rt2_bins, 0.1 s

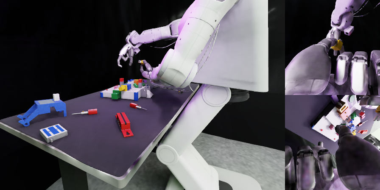R 594 -110 175, -30 21 -93, -91 -35 21, 54, tips -44 -63 202, -42 -126 201, -18 -75 99, 1 -78 90, 19 -87 80. L 451 -107 200, 49 -44 76, 46 -60 -65, 13, tips -40 85 193, -39 107 194, -17 75 101, 3 76 93, 21 82 84. Camera -30 775 243, 47 -85 -26, -88 -48 0

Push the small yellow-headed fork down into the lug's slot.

0 128 128 128 128 128 128 105 128 128 128 128 128 128 128 128 128 128 128 128 128 128 128 135 134 128 114 142 132 255 128 128 128 128 128 128 128 128 128 128 128 128 128 128 128
